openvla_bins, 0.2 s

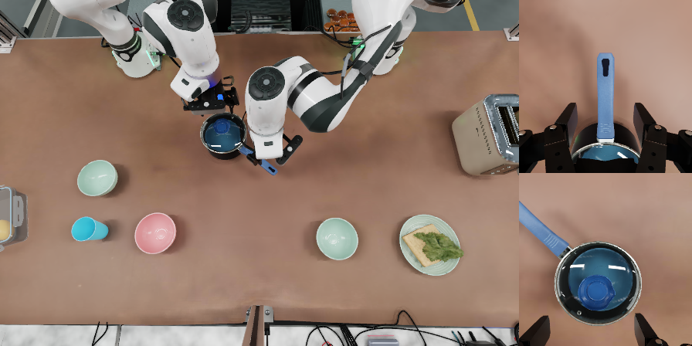R -135 -194 830, 2 32 95, -100 9 -1, 89. L 19 -58 817, 1 31 95, -66 72 -23, 60. Camera 940, -1 -32 -95

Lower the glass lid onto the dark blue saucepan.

done
